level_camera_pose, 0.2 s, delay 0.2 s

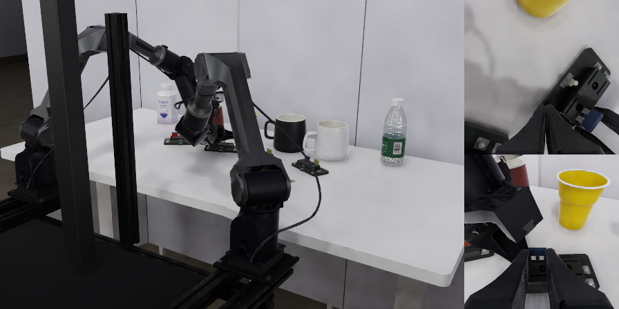R -49 455 1524, 22 35 91, 97 -1 -23, 16. L -65 480 1561, 36 92 -16, 47 -33 -82, 0. Camera 500, 0 32 95, 100 0 0
R488614631522535591597499477016 L484620640536592484547467418000

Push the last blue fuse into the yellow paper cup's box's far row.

R488615631521534592597501477000 L483621640535592484548467418000
